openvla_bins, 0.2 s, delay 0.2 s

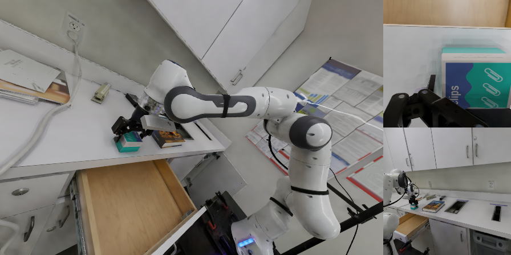R -255 56 480, -60 75 29, -53 -11 -84, 88. Camera 356, 60 -74 -29

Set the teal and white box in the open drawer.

128 127 128 128 128 128 255
